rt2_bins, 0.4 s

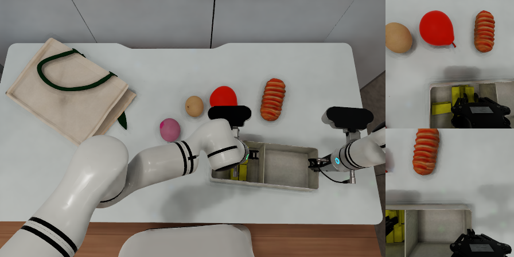R 267 -343 64, 0 0 -100, -12 -99 0, 2. L 313 -147 44, 16 -29 -94, -13 -95 27, 20. Camera 149 -6 841, 30 1 -96, -1 -100 -1

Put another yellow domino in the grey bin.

0 128 128 128 128 128 128 255 126 131 136 129 128 128 125
